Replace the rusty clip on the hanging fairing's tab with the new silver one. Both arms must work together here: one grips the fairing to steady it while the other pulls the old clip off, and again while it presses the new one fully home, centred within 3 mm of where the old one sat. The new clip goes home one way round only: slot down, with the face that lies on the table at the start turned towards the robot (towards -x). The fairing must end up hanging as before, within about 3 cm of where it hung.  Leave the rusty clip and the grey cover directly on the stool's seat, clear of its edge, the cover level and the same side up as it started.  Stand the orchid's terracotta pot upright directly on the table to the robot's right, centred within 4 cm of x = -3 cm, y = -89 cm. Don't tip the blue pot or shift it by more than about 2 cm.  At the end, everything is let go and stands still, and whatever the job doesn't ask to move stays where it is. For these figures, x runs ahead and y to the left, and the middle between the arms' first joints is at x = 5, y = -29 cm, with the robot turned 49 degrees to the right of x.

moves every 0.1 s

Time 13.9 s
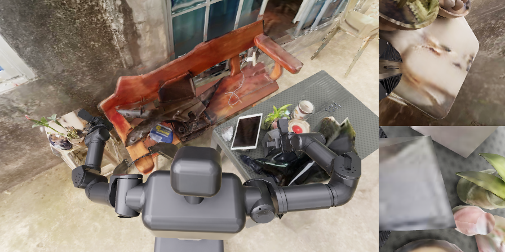C561 R629803390496593536599500510093e640695304 L345808418431567527535499594016e398751318

hold
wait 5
R501493502 L504493499
R502486505 L507487497
R502473512 L513476495
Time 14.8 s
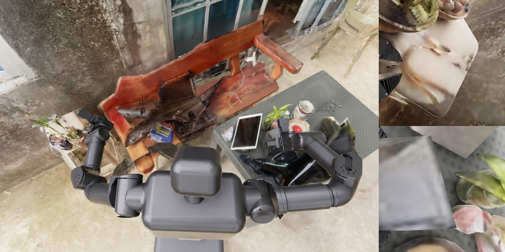C561 R629800390496594534599501510093e640694304 L347804417431567526535499594016e397751316

R504464516 L517470493500502501500
R505455516 L525464489501509501509
R505451512502499500490 L531462482502515501509
R506443506502498500490e502499486 L535461478502520502518
